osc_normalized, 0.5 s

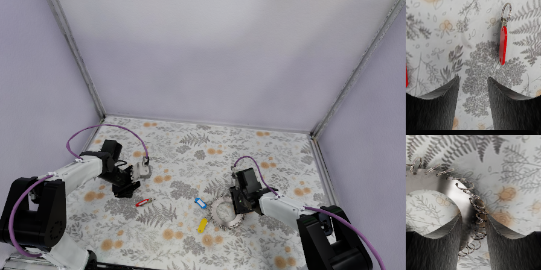R 292 -176 17, 43 14 -89, 31 -95 0, 33. L 295 263 54, 16 -43 -89, -92 -38 2, 38. Camera -87 -32 847, 67 4 -74, 9 -100 3

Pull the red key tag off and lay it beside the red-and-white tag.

[0.000, 0.000, 0.000, 0.000, 0.000, 0.000, 1.00, -0.118, -0.234, 0.018, 0.063, 0.023, 0.121, 0.10]
